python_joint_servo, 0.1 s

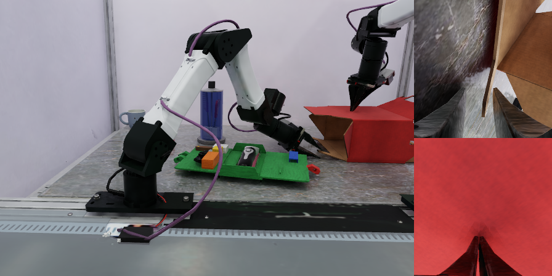R joints 2 116 106 -67 0 53, 418 -260 140, 21 2 -98, -76 -63 -18, 0. L joints -39 135 79 21 37 -65, 336 -134 18, 12 -88 -46, 3 -46 89, 20. Camera -551 157 300, 96 4 -26, 4 -100 0
right.servo_j([0.032, 2.027, 1.848, -1.176, 0.000, 0.933])
right.gripper.move(0.000)
left.servo_j([-0.682, 2.358, 1.380, 0.362, 0.654, -1.132])
left.gripper.move(0.020)

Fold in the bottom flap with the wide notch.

right.servo_j([0.026, 2.037, 1.829, -1.172, 0.005, 0.917])
left.servo_j([-0.657, 2.285, 1.314, 0.390, 0.707, -1.111])
left.gripper.move(0.022)
